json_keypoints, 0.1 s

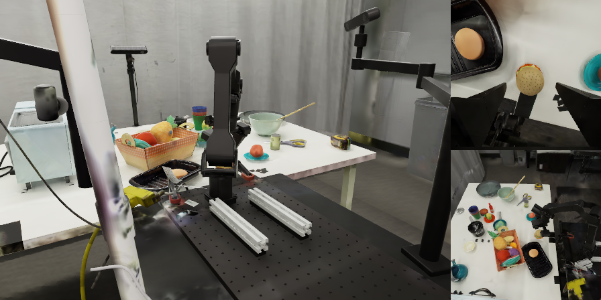R 297 -180 79, 16 5 -99, 25 -97 -1, 85. Camera -684 375 477, 82 -47 -33, -50 -87 -1
{"arm": {"points": [277.3, -186.4, 197.7, 283.7, -129.4, 80.0, 309.5, -230.9, 78.9]}}

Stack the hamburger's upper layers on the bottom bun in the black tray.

{"arm": {"points": [278.0, -187.4, 187.5, 284.3, -129.1, 70.1, 309.9, -231.9, 68.3]}}
